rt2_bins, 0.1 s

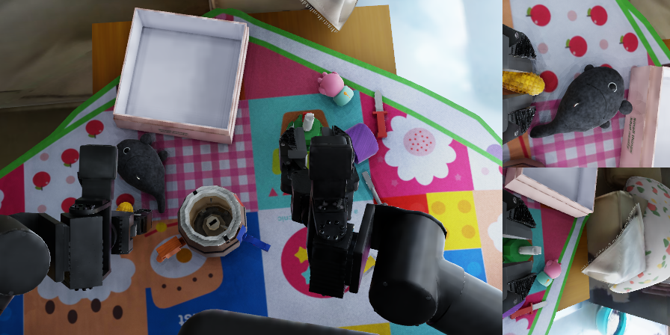R 417 -99 140, 80 -6 -60, -7 -100 0, 27. L 342 205 22, 32 -4 -95, -13 -99 0, 25. Camera 144 16 1115, 23 -2 -97, -9 -100 0

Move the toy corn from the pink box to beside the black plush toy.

0 128 128 128 128 128 128 169 128 128 128 127 128 128 124
